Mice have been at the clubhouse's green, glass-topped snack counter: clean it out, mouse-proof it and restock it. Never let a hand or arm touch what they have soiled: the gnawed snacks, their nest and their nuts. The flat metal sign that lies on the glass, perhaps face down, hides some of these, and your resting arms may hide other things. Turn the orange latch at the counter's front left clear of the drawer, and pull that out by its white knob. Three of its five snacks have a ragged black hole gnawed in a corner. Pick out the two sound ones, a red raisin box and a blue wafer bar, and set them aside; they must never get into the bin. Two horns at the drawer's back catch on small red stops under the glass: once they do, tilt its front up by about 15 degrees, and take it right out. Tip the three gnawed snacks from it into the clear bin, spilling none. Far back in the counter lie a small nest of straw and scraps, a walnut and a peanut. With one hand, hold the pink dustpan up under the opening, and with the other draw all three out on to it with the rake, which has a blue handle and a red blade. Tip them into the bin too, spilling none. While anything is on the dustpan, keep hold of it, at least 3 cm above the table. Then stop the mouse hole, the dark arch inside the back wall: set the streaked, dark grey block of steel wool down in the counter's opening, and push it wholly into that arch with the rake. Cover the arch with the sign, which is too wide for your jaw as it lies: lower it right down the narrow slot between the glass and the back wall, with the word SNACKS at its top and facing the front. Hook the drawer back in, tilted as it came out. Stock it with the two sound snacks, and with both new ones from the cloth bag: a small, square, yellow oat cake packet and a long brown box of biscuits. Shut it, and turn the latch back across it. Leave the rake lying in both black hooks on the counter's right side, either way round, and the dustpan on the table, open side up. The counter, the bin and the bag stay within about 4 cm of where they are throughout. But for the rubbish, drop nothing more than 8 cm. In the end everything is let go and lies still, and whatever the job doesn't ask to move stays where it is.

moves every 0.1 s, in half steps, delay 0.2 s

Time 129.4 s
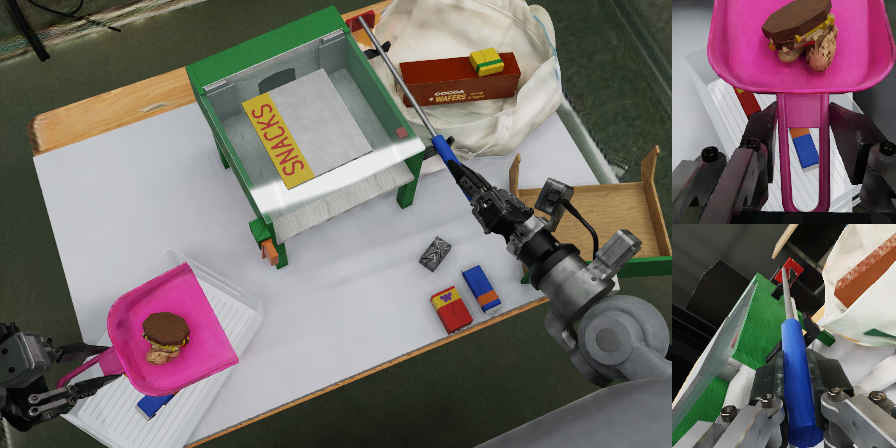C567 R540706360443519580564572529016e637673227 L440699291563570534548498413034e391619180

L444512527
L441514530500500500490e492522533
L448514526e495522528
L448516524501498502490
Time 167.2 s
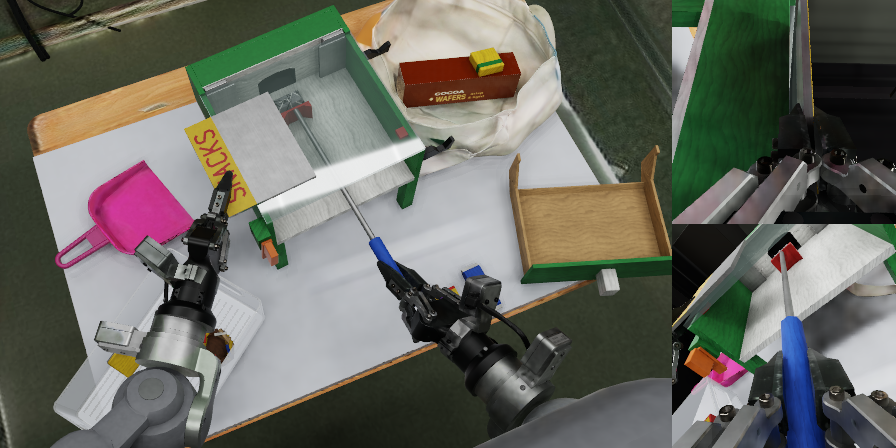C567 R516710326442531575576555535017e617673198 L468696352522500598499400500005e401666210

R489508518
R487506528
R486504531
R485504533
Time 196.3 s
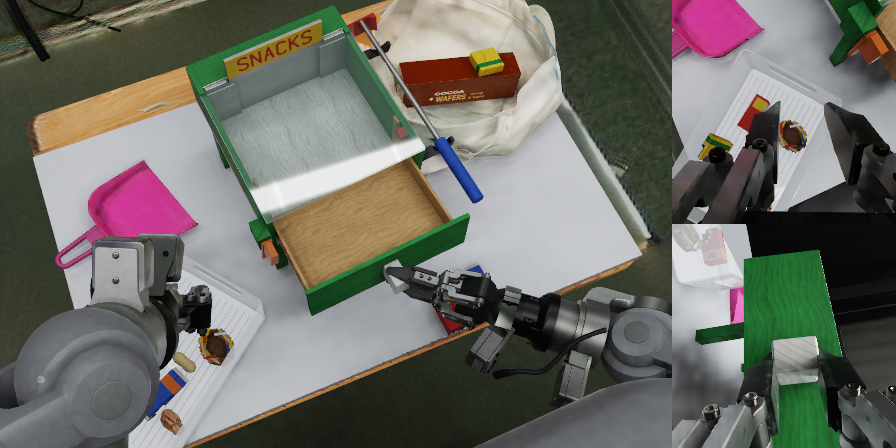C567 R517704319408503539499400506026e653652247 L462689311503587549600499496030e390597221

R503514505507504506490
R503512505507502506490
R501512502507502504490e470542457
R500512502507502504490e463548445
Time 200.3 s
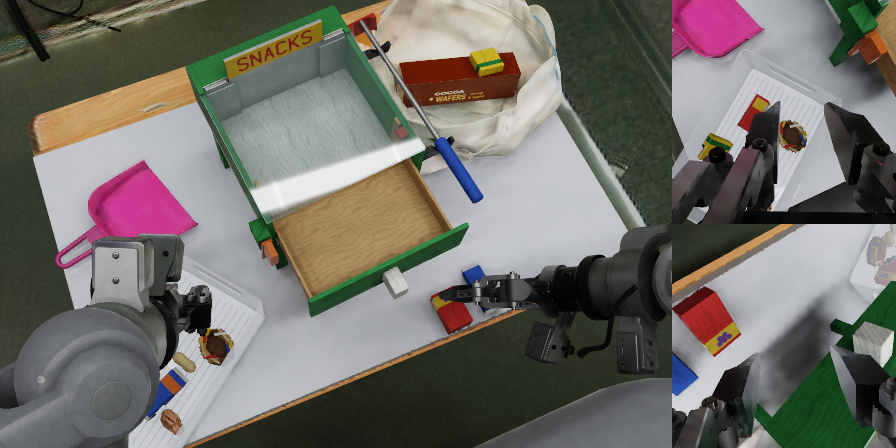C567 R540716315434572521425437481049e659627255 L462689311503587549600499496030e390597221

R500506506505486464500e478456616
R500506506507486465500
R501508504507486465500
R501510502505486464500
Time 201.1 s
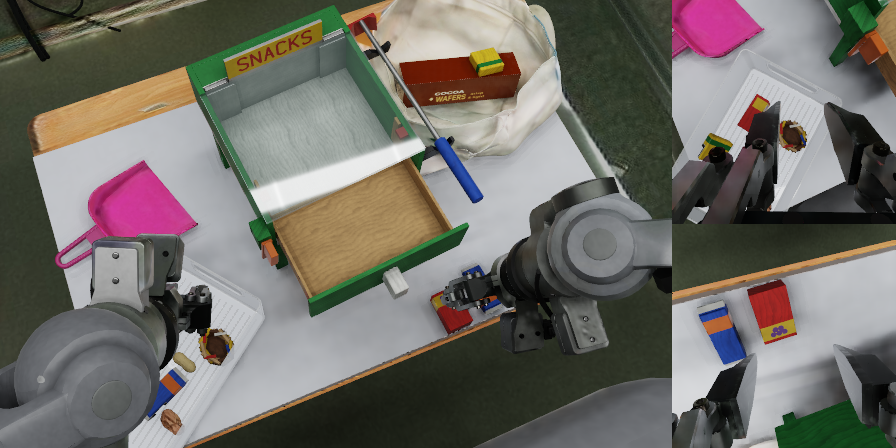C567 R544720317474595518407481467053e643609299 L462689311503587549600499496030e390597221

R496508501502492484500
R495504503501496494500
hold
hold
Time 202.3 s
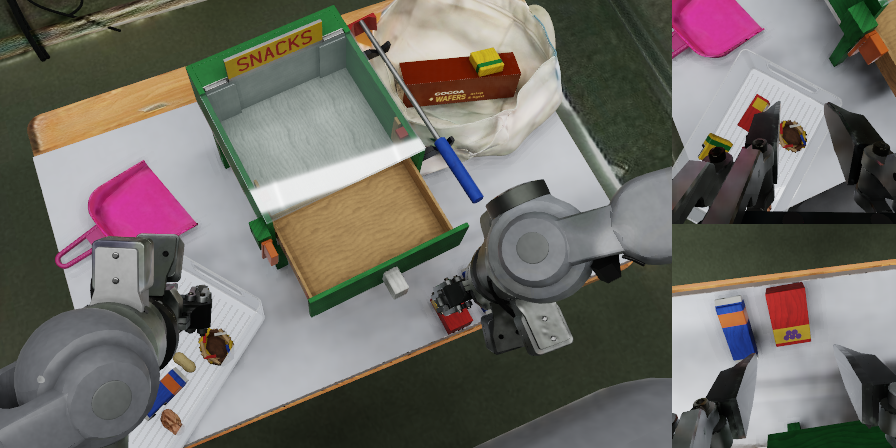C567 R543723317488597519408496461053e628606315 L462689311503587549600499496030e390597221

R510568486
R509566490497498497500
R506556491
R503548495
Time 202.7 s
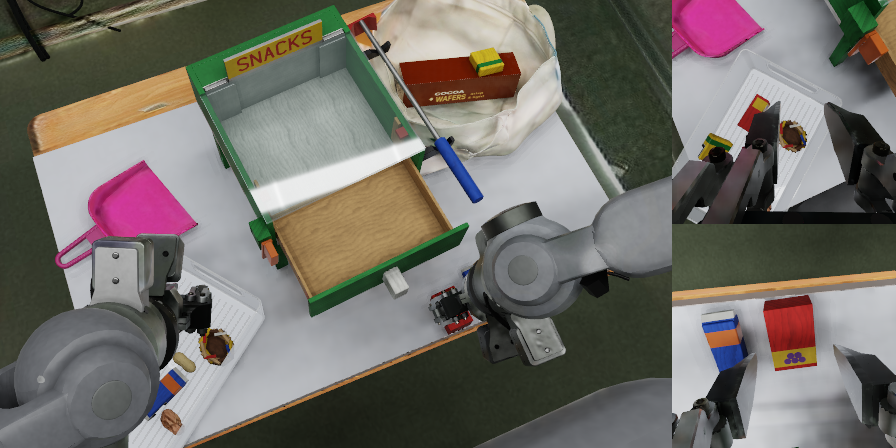C567 R544734317487597519409496459053e625609318 L462689311503587549600499496030e390597221

R503530497
R503516497
R500506498500500500469
R500502498500500500469
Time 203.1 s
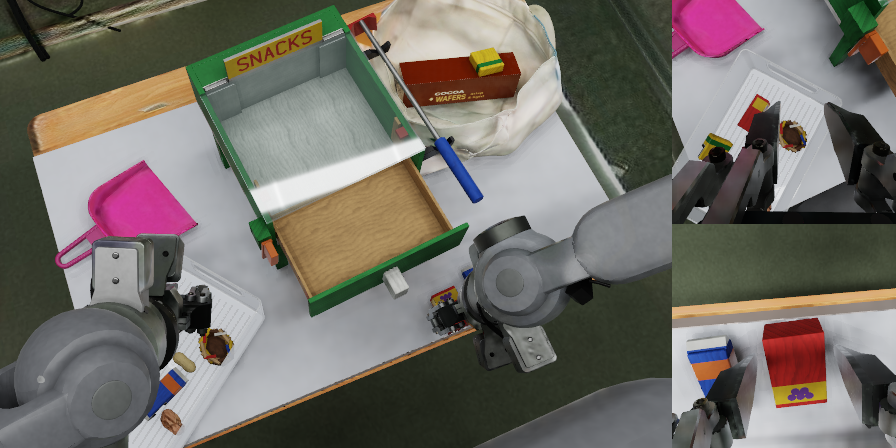C567 R544742316488598518409497459053e621612321 L462689311503587549600499496030e390597221

R500500498500498500478
R500500498500498500488
R500500498500500500488
R500500498500500500488
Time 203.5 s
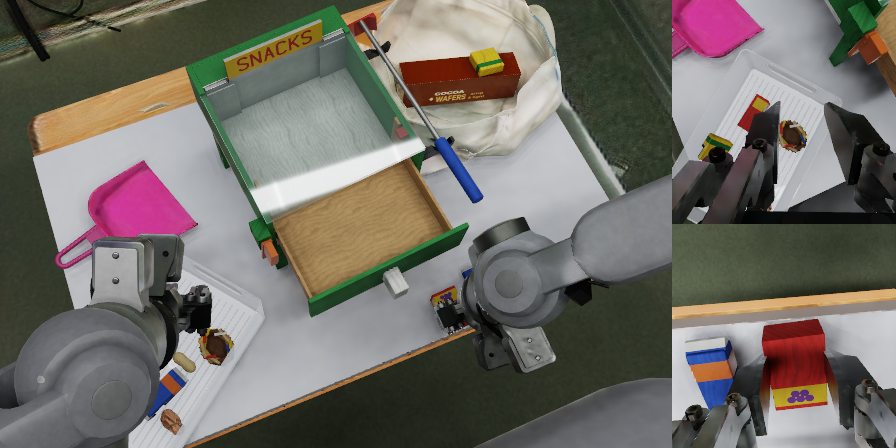C567 R544742316488597519409497459035e621612321 L462689311503587549600499496030e390597221

R501494496
R501488496
R500456498
R502428500
R495402505
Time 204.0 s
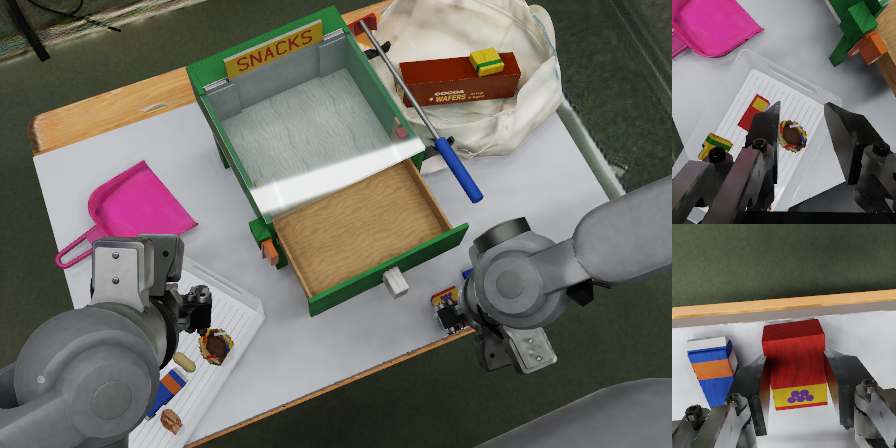C567 R545739315489598518409497459035e623610319 L462689311503587549600499496030e390597221

R492390506
R492384508503500505490
R493384511502500507490e558484443
R491388520500500508490e554492444
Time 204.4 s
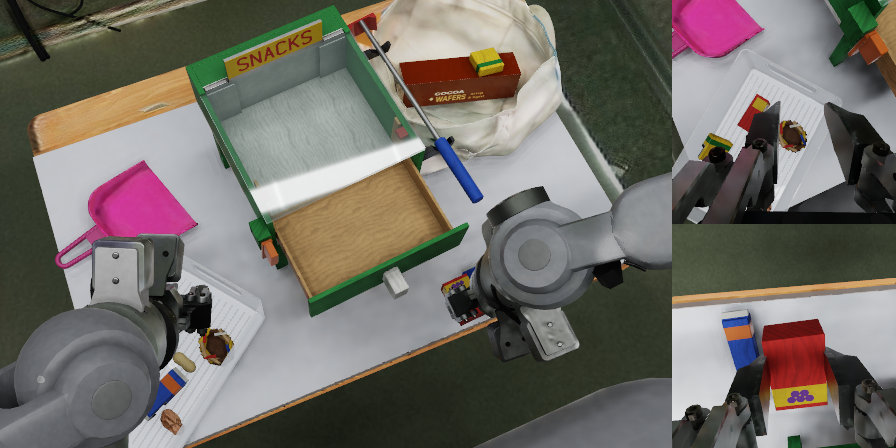C567 R546718315489598517409497459035e631605312 L462689311503587549600499496030e390597221

R484392531498502510490
R469408558500502508490
R455424579500500506490
R453454579503498503490
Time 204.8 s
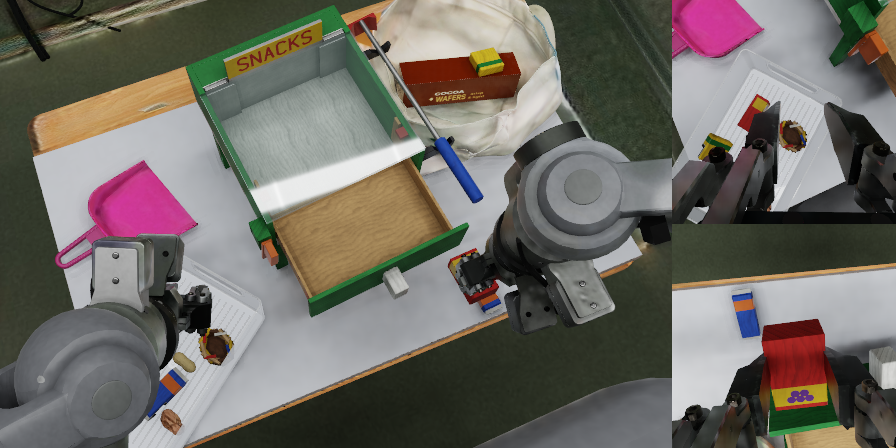C567 R543698318485598513409491460035e636601305 L462689311503587549600499496030e390597221

R452476574506496500490
R456488559503494497490
R457506555505496497490
R460522550509496498490
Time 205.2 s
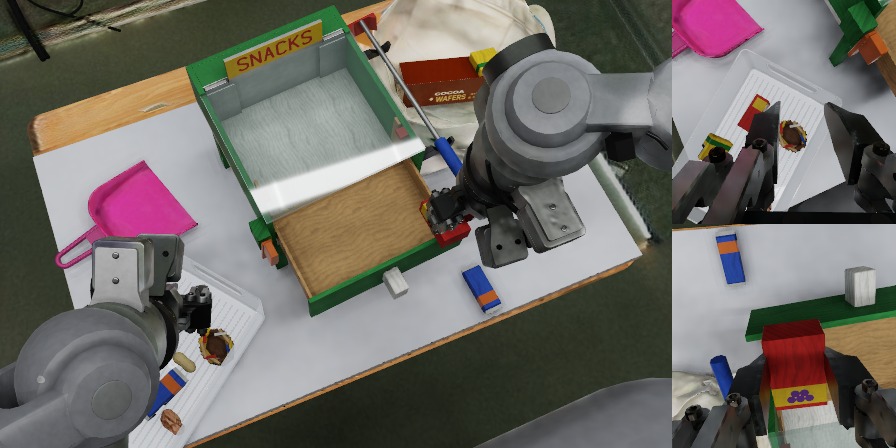C567 R535692331484598514410492457035e630595310 L462689311503587549600499496030e390597221

R468526535507496498490
R481530518
R489532510502498499490
R497532505
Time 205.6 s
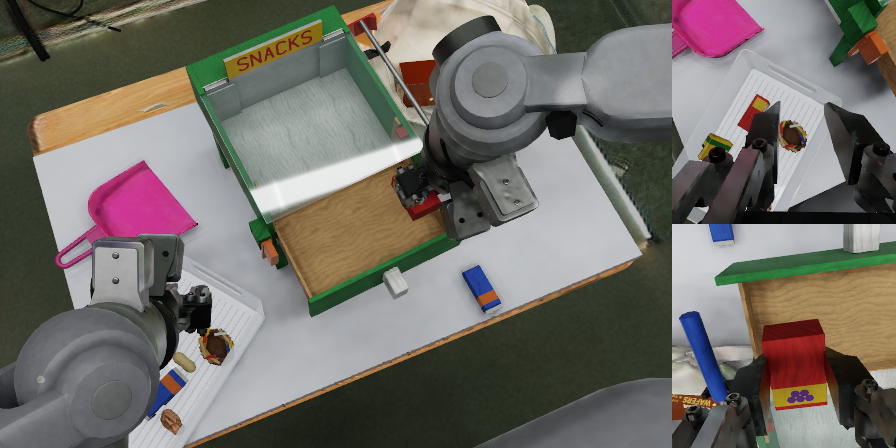C567 R527696340485597519411495455035e621593317 L462689311503587549600499496030e390597221

R498528501
R500522502
R500516502502500500490
R500514502
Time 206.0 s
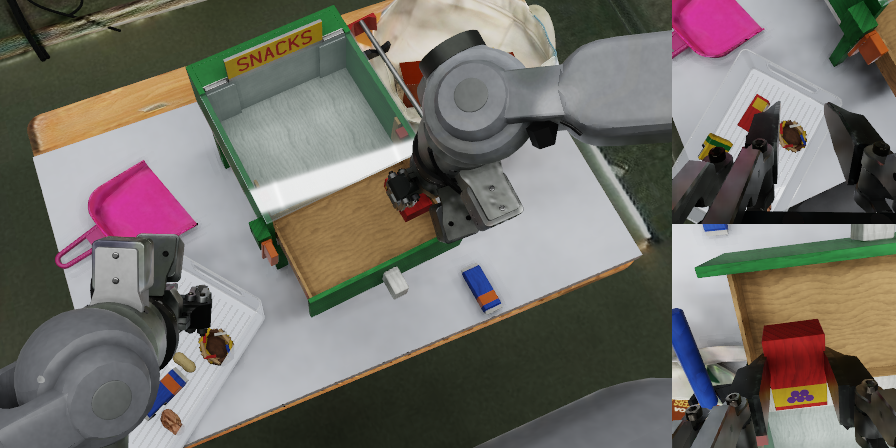C567 R526701342486597520411496454035e618595320 L462689311503587549600499496030e390597221

R499516496
R500518498
R500516500
R500510500e493494502
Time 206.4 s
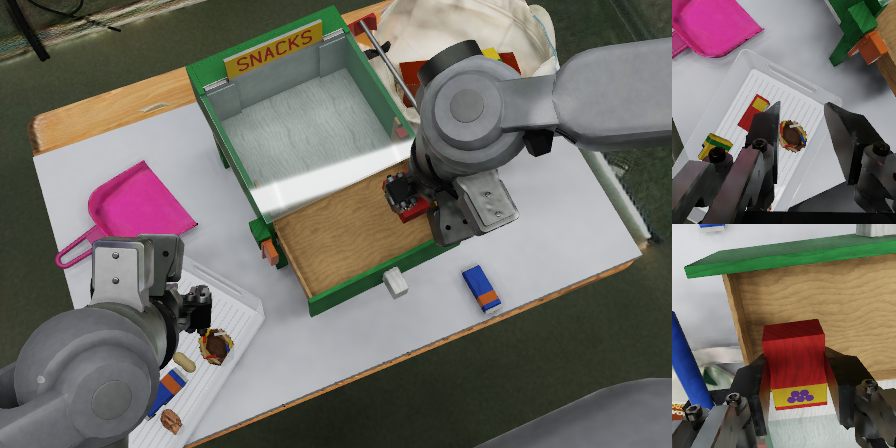C567 R526704342485597521411496454035e617595320 L462689311503587549600499496030e390597221

R500504498
hold
hold
hold
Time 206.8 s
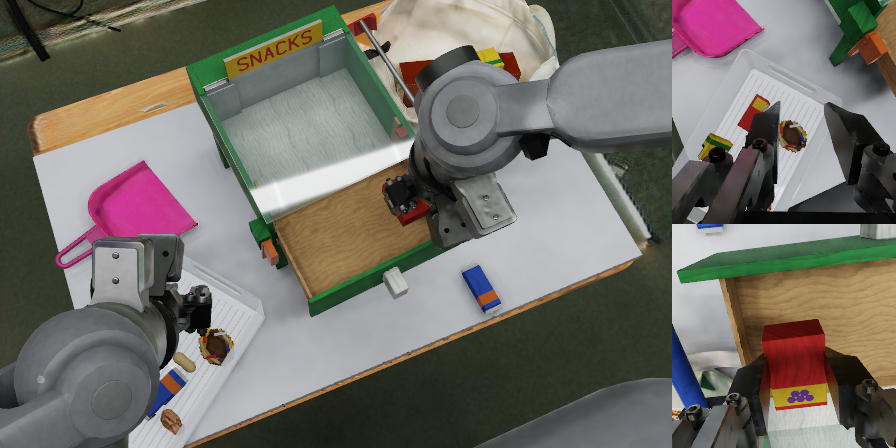C567 R526705342485597521411496454035e616595321 L462689311503587549600499496030e390597221

R497510503
R497520505
R494536515
R490546522
R489542528
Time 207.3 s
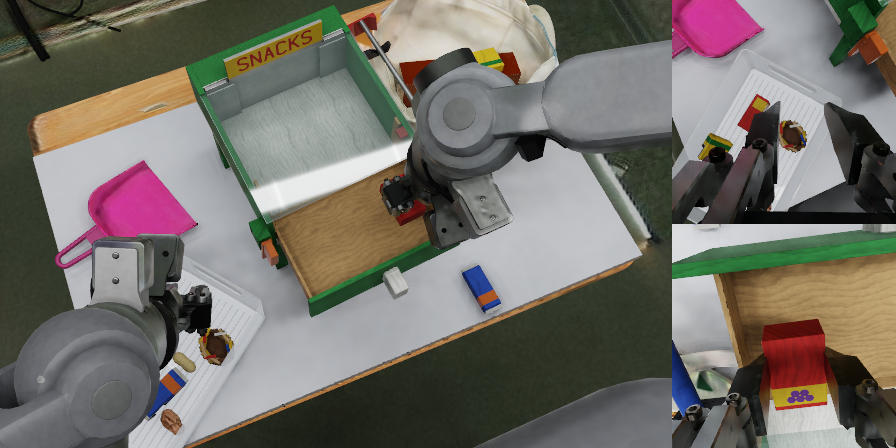C567 R525708344485597521411496454035e614596322 L462689311503587549600499496030e390597221

R486536529
R490522524
R494514515
R498506508
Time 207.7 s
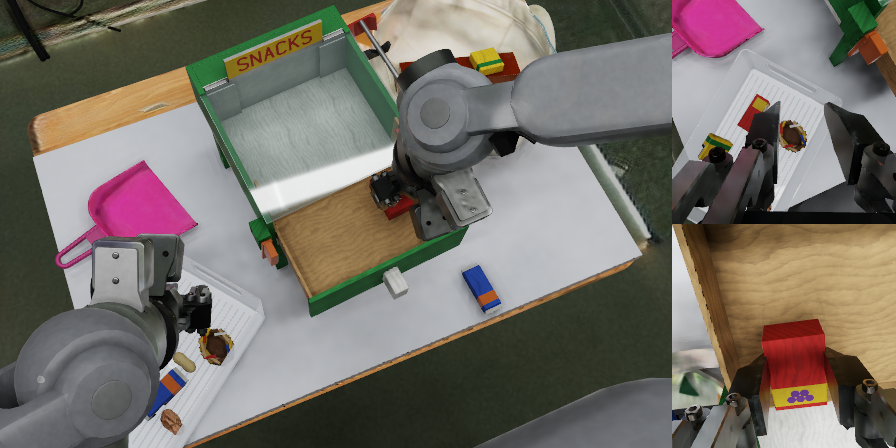C567 R522715349485597521411496454035e610598325 L462689311503587549600499496030e390597221

R499504504
R500502502500500500514
R500502502500500500512
R503486495500500500509
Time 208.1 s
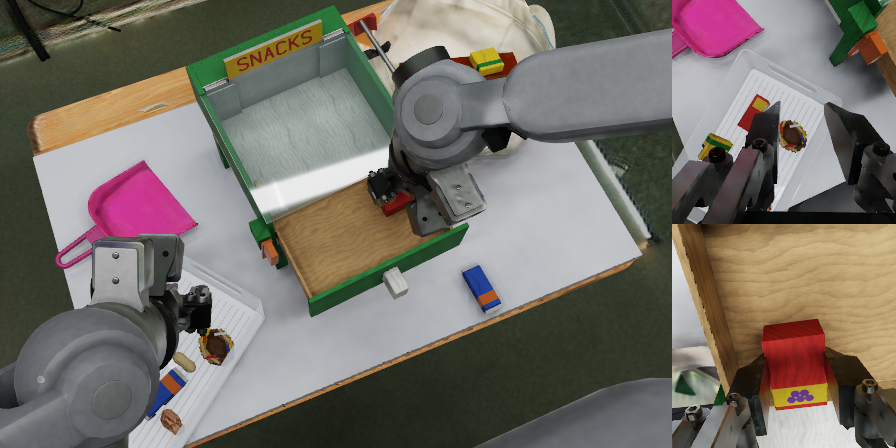C567 R522716350485597521411496454036e609599325 L462689311503587549600499496030e390597221

R507470487
R509440482
R510420478
R512410476
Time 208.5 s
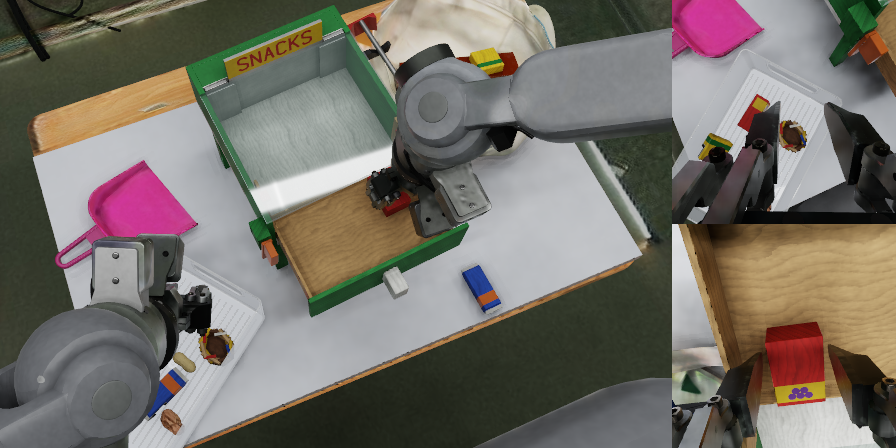C567 R523712348486597520411496454046e611597324 L462689311503587549600499496030e390597221

R515412473
R528436464500500500500
R538462456
R538478456
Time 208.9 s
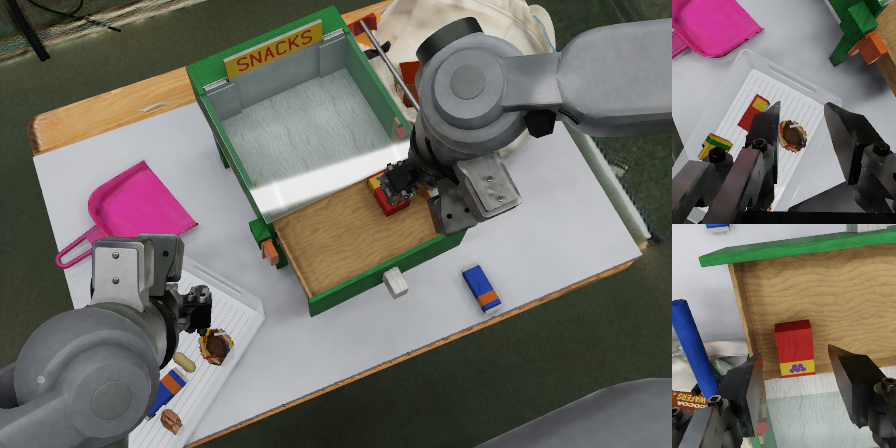C567 R527695341486597520411497455046e619592317 L462689311503587549600499496030e390597221

R542498457500502500500
R550514457
R558524453498502500500
R554534458
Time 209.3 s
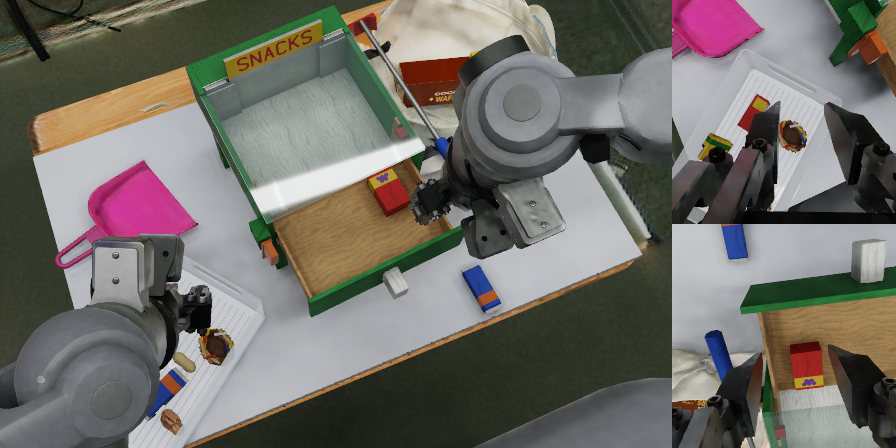C567 R536694332486597520411497455046e629594311 L462689311503587549600499496030e390597221

R551544463498502500500
R551550462
R543558470496502501500
R537564476494502500500
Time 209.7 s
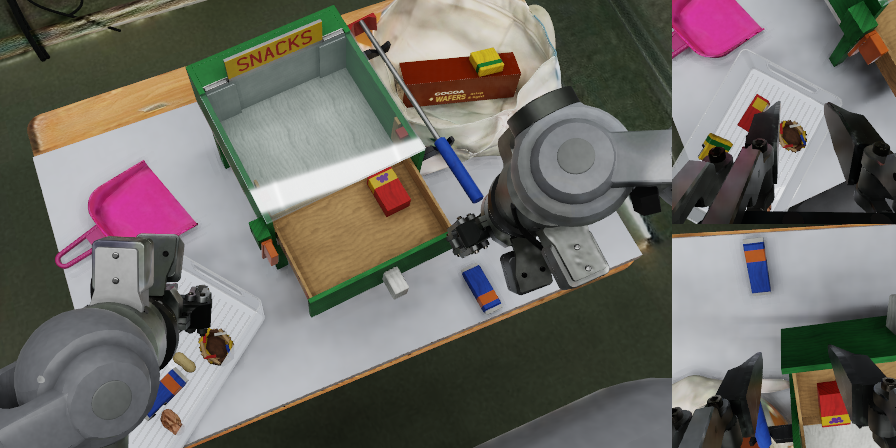C567 R545700327487597521410497456046e637600304 L462689311503587549600499496030e390597221

R536562480494502499500
R525544484
R517536490
R513534497
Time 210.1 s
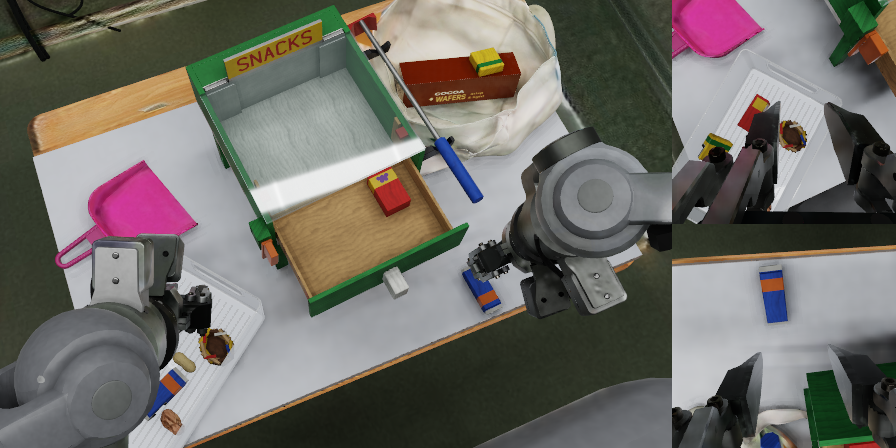C567 R552712323487597519410496457046e643607299 L462689311503587549600499496030e390597221

R513534497
R511528497
R511522497
R509518498
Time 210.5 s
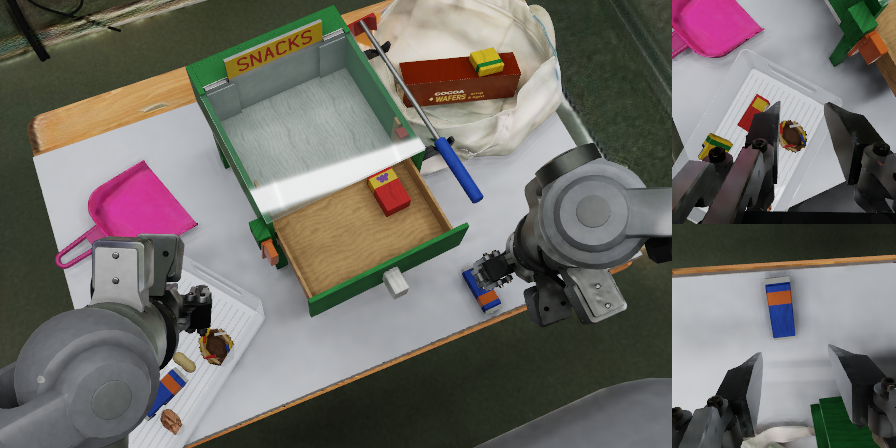C567 R554718323487597519410496457046e643609299 L462689311503587549600499496030e390597221

R506516500
R506512500
R506514500
R504516501
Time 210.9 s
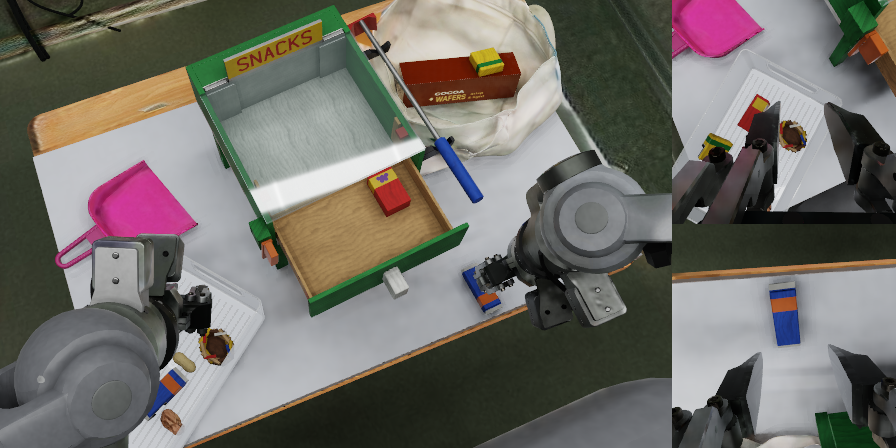C567 R555720323487597519410496457046e644609299 L462689311503587549600499496030e390597221

R504512499
R502506499
hold
hold
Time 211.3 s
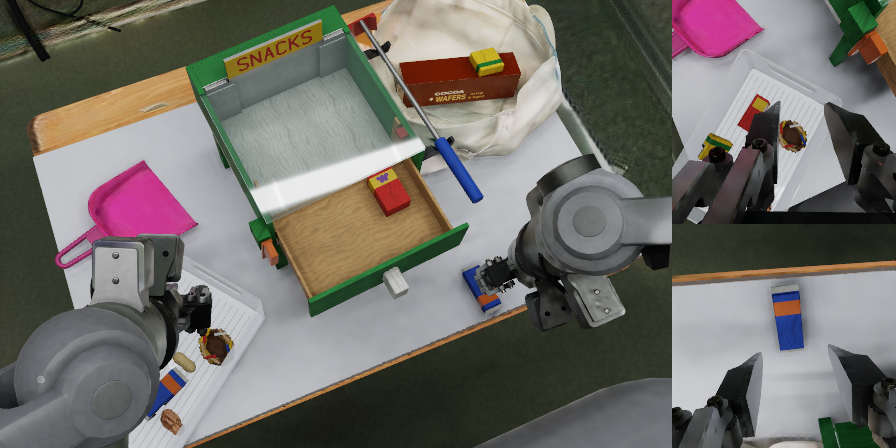C567 R556722323487597519410496457046e643610299 L462689311503587549600499496030e390597221

hold
R502512500
R502522499
R505542497
R505558495
R508566494
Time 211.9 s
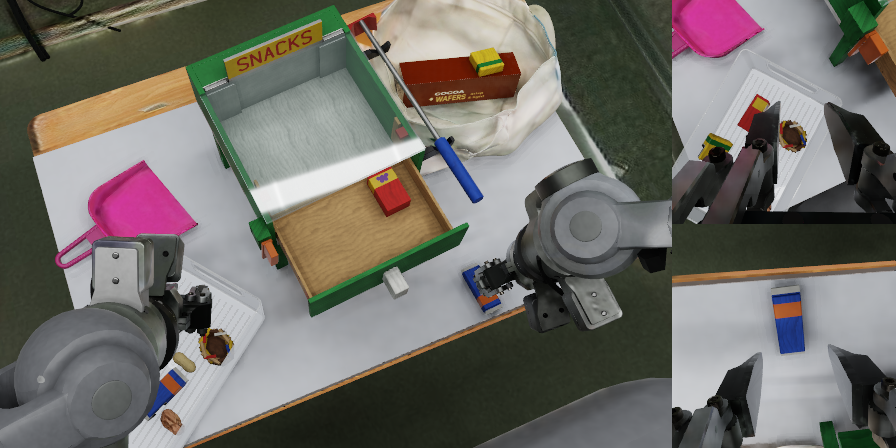C567 R555726324486597519410496457046e642610301 L462689311503587549600499496030e390597221

R508566494
R508556494
R506548493
R503528497
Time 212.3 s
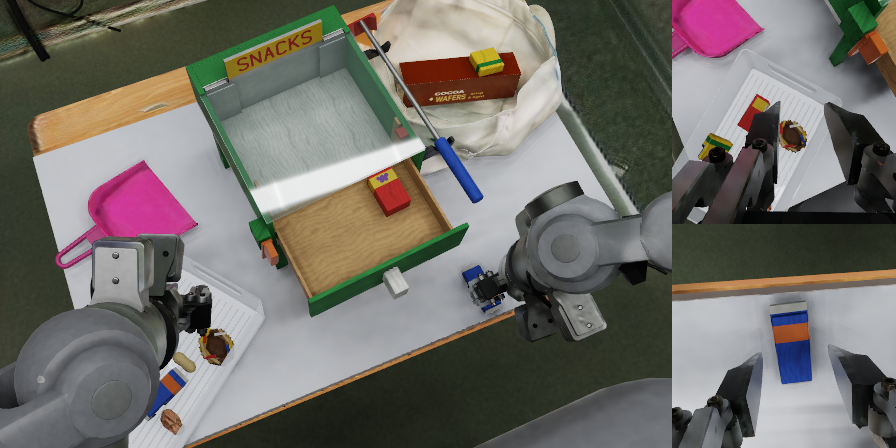C567 R556738323487597519410496457046e637611307 L462689311503587549600499496030e390597221

R505514497
R502504500500500500467
R500502498500500500467
R500502500500500500476
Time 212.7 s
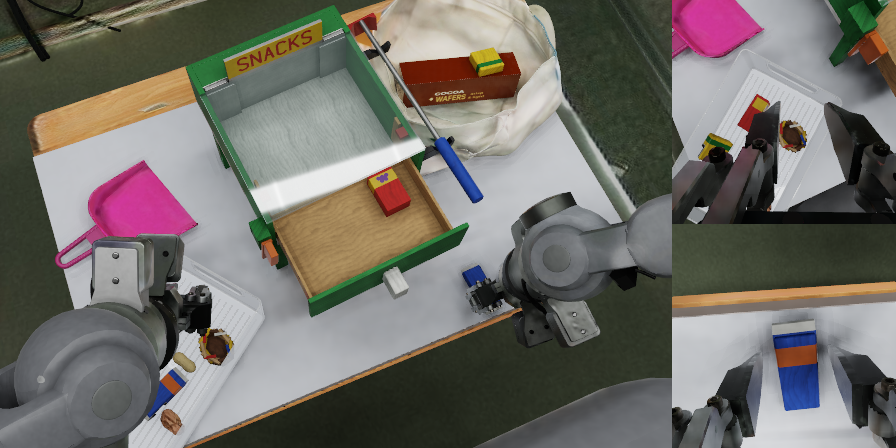C567 R556742323487597518410496457037e635612309 L462689311503587549600499496030e390597221

R500502500500500500488
R500500498500500500488
R500500498498500500488
R500494498
R500488498
R500456500
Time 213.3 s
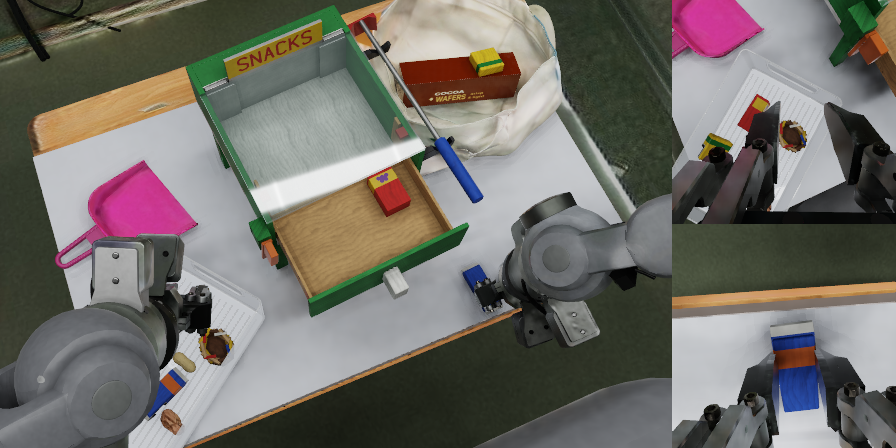C567 R556742323487598518410496457025e636612308 L462689311503587549600499496030e390597221

R500426500
R495400505
R495388505
R490382508505500503490
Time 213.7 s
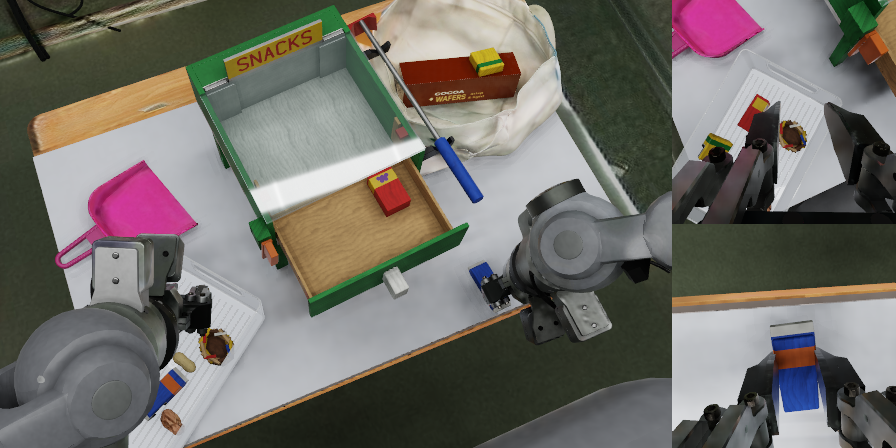C567 R558730321489598516410497457025e641610302 L462689311503587549600499496030e390597221

R489382512505500503490
R479384517507500506490
R470386527508500508490
R453394531506500508490
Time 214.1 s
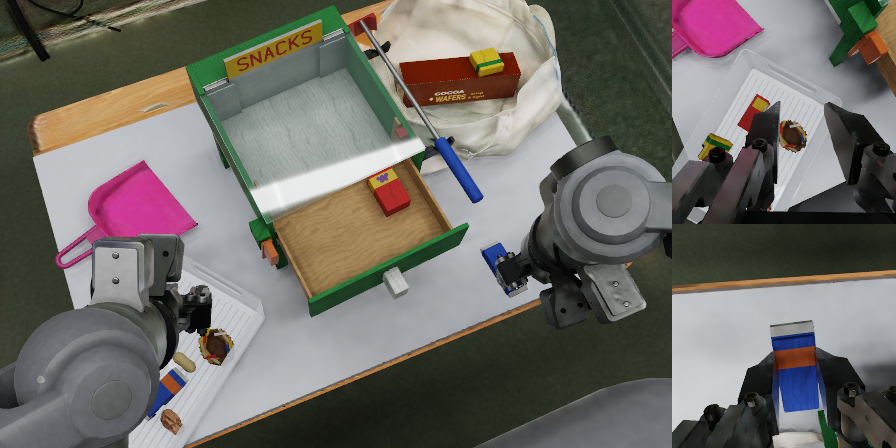C567 R557708321488598516409496458025e646609294 L462689311503587549600499496030e390597221

R439402538507500506490
R435430537506498501490
R434456531
R434470522
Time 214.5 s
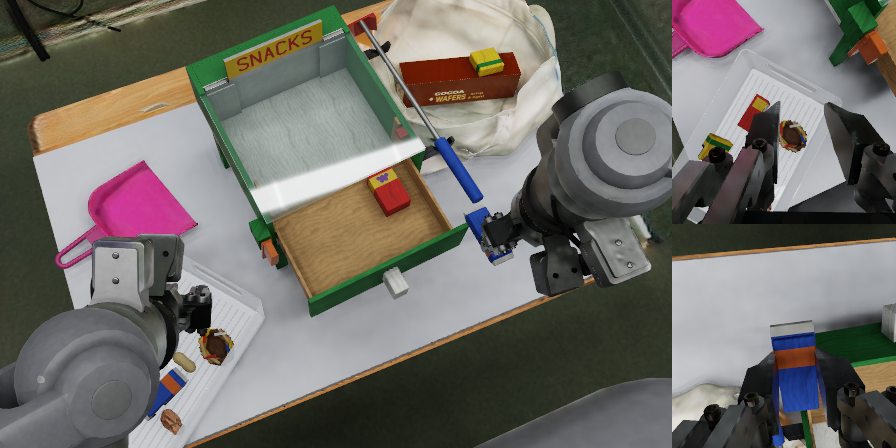C567 R547692325484597518409493458025e643603297 L462689311503587549600499496030e390597221

R433488518
R430504515500498498490
R430510509
R433522512501496496490
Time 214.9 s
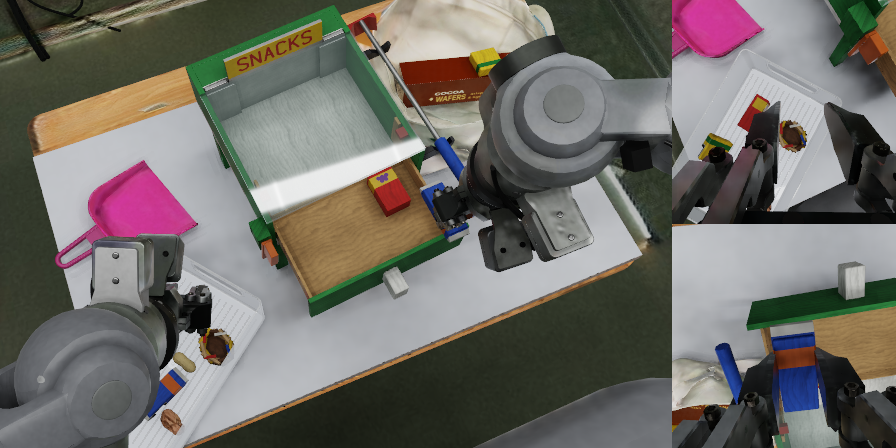C567 R532687329484597519410494458025e627591310 L462689311503587549600499496030e390597221

R437534511501494496490e413480548
R445538506
R466542506502498499490
R482544506
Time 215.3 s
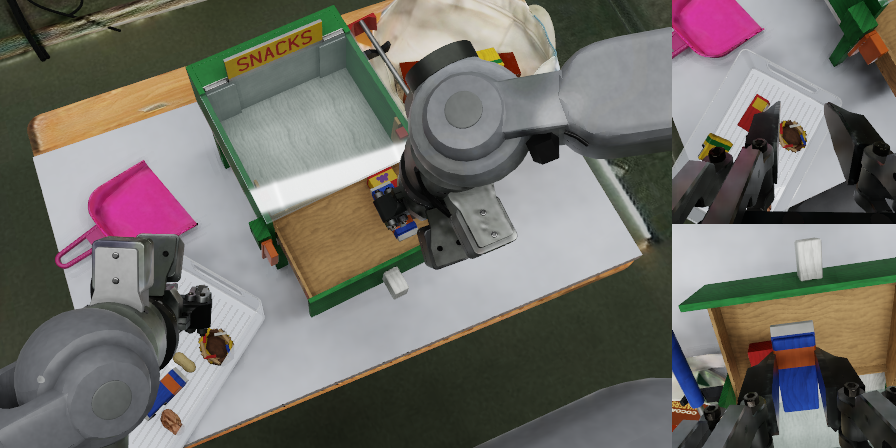C567 R519693331485597519411495455025e612587320 L462689311503587549600499496030e390597221

R492542500500498498490
R493534502
R496520499
R500516500
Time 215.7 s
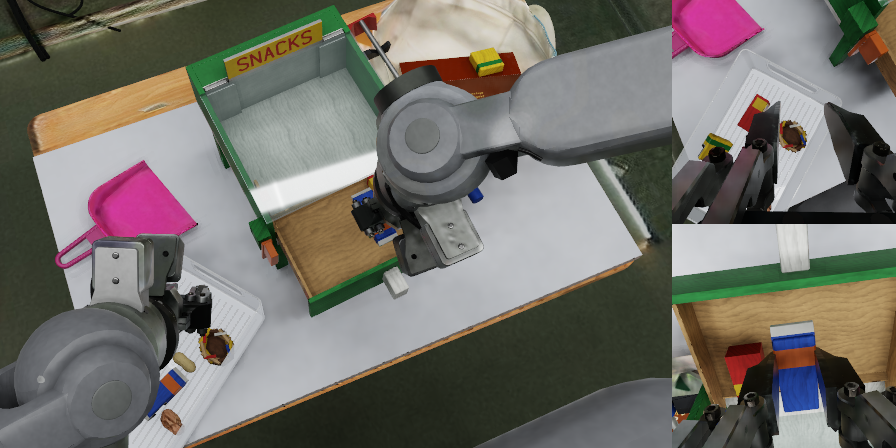C567 R516700333485597520411496454025e606588324 L462689311503587549600499496030e390597221

R500516502
R500518500
R500516500
R500516500
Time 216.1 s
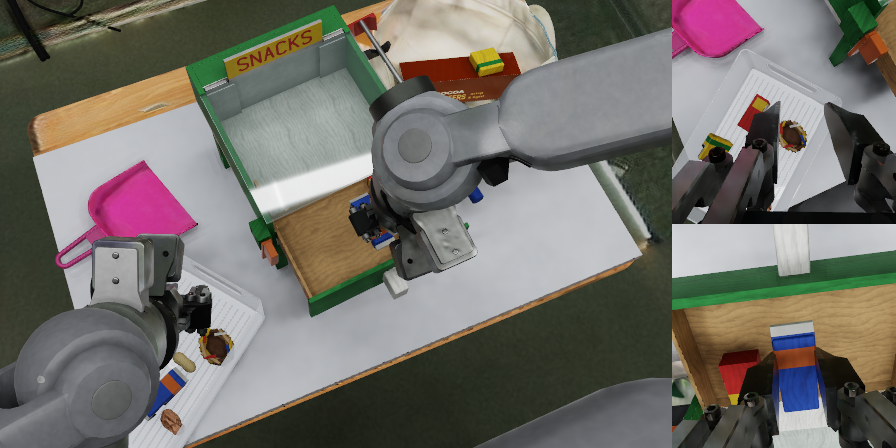C567 R516704333486597520411496454025e604590325 L462689311503587549600499496030e390597221

R500514500
R500510500
R500508500
R500504500
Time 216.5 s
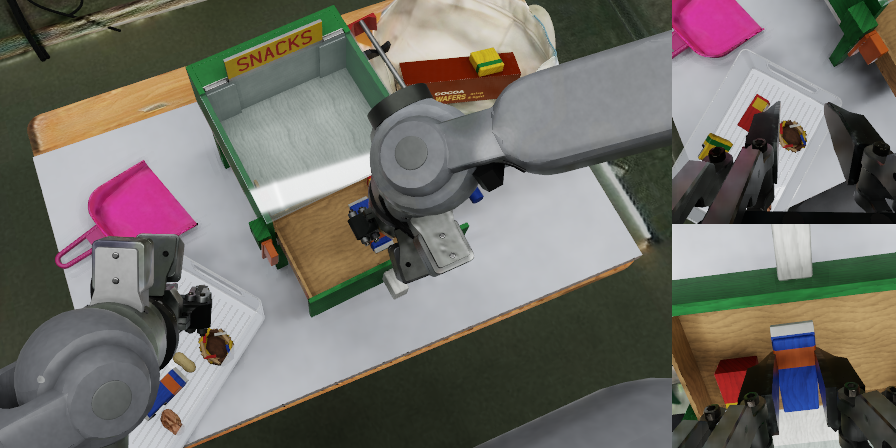C567 R515706333486597520411496454025e603591326 L462689311503587549600499496030e390597221

hold
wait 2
R499508506
R496516509
R494530517
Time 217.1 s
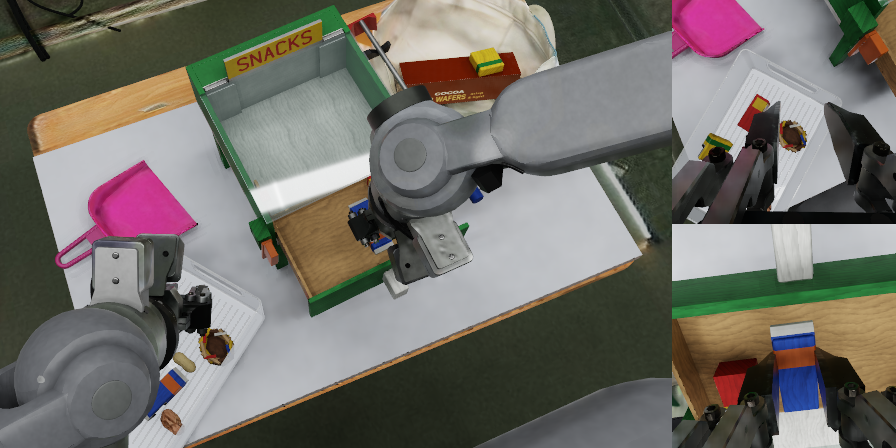C567 R515707333485597520411496454025e602592326 L462689311503587549600499496030e390597221

R487538526502500500490
R486536531
R486532531
R489522528
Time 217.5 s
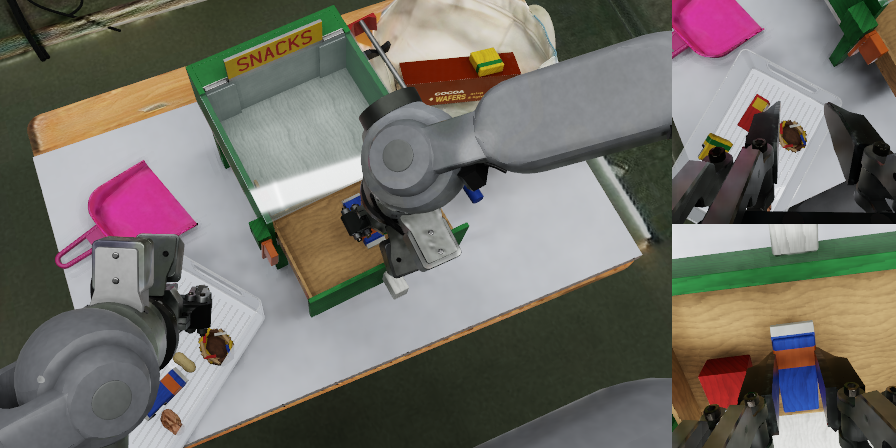C567 R513713338485597521411496454025e599594328 L462689311503587549600499496030e390597221

R493514521
R495508511
R499504504
R500502500500498500514
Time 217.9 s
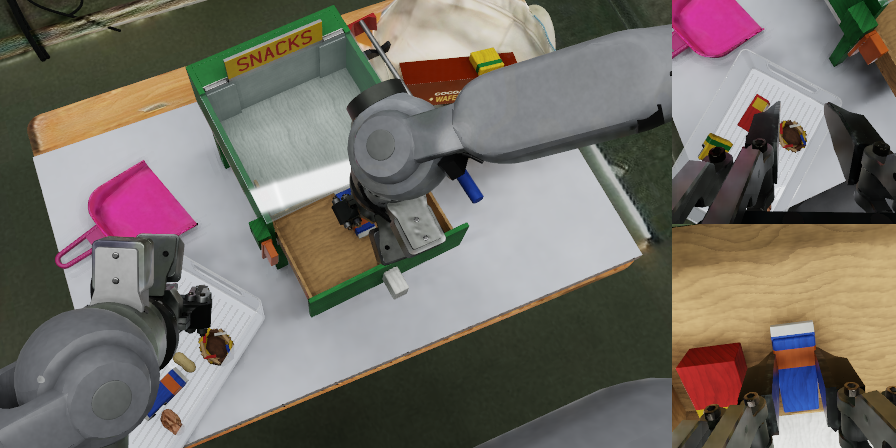C567 R511716342485597521411496454025e597596329 L462689311503587549600499496030e390597221

R500502500500498500514
R502502499498500500511
hold
hold
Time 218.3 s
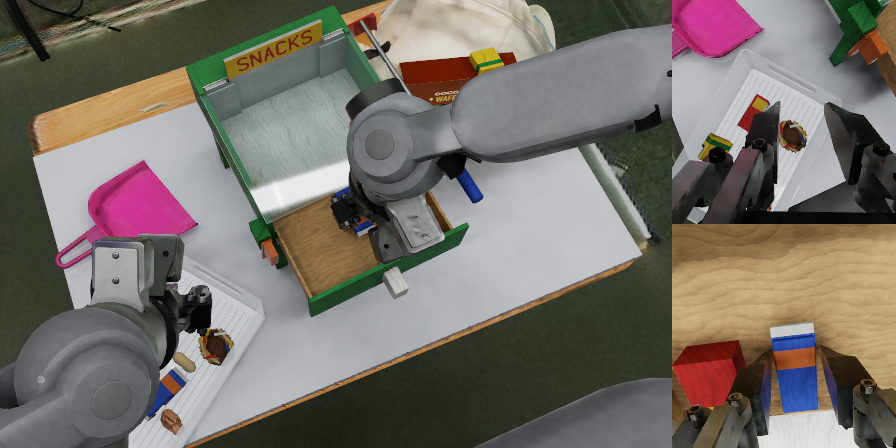C567 R511717342485597521411496454037e596596329 L462689311503587549600499496030e390597221

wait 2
R501490496
R504478491
R508448486
R509426482
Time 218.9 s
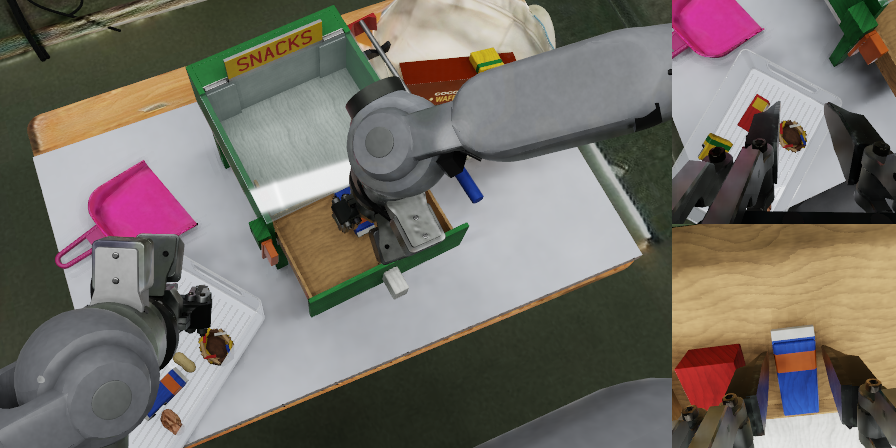C567 R511715341486597520411496454038e598594329 L462689311503587549600499496030e390597221

R507410487
R509404490
R521418516503504505500
R534434538503508505500
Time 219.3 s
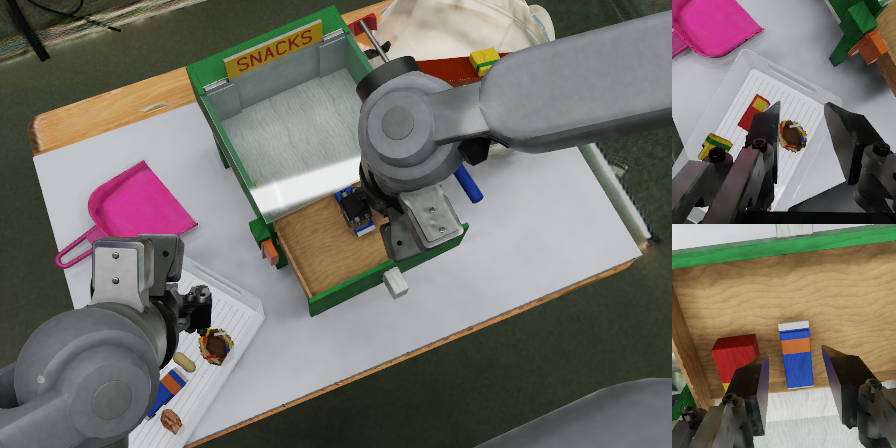C567 R514700337486597519411496454038e604589324 L462689311503587549600499496030e390597221

R544464555501510502506
R544482563501508502506
R546494563501506502500
R527496538
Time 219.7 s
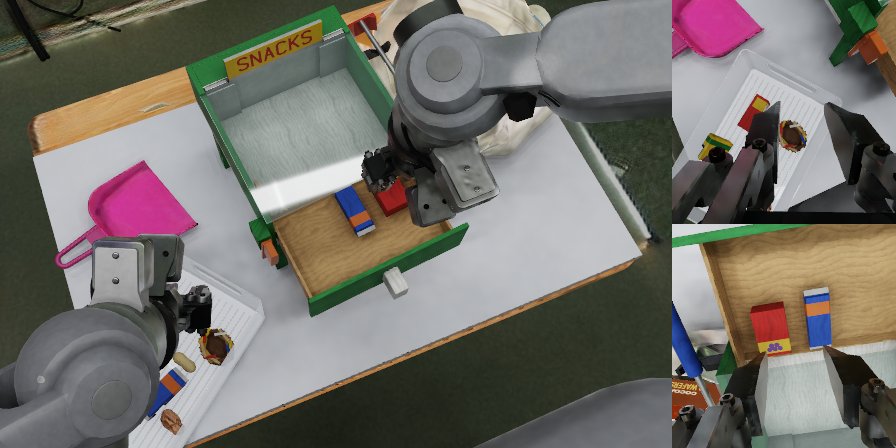C567 R520692345485597521410495458040e612587320 L462689311503587549600499496030e390597221

R527498538500504502500
R535500550500504502500
R545500565500508502500
R529502539
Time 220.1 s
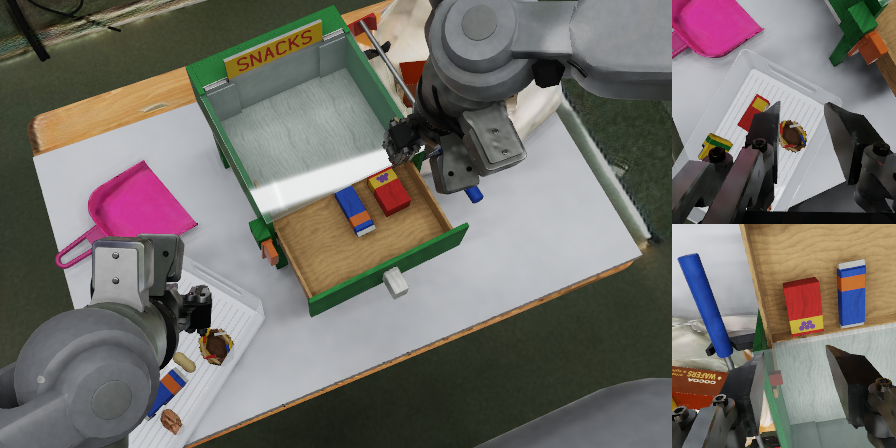C567 R528691355484596521409494460043e619590317 L462689311503587549600499496030e390597221

R529504540500504500507
R535506550500502502507
R546506563500506502505
R529504540
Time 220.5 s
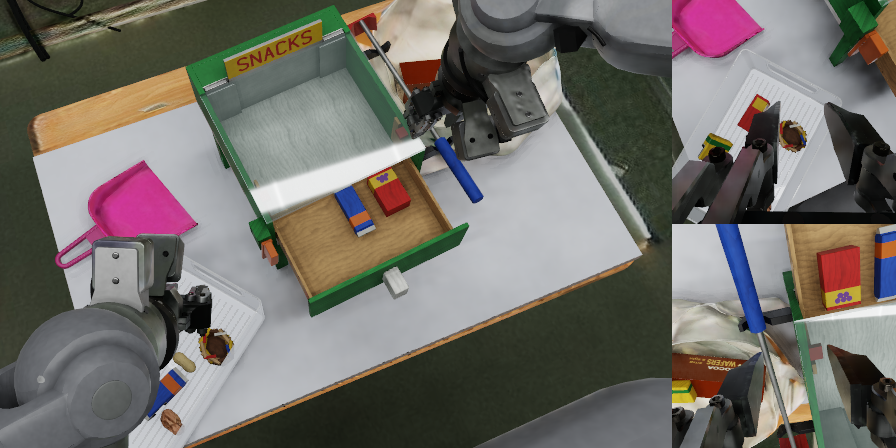C567 R534692365483596521408493461048e622592315 L462689311503587549600499496030e390597221

R527506540
R535508550500502500500
R544508563501506502500
R527506538e499490498
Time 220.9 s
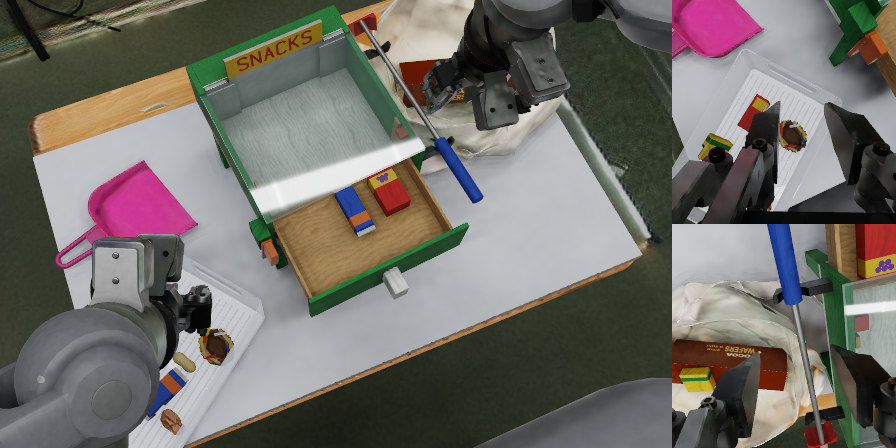C567 R541693374484596521407492463049e624593315 L462689311503587549600499496030e390597221

R527508538500504502507e484462500
R536508553500502498507
R551510567501506496505
R537504542
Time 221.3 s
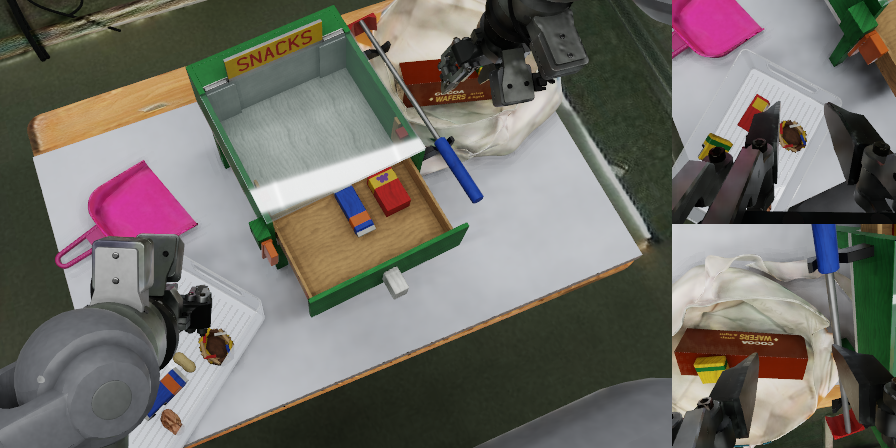C567 R546695383481596521407489465055e622589315 L462689311503587549600499496030e390597221

R539508543
R534514552500502500500e454466509
R548516562500506498500
R537510542
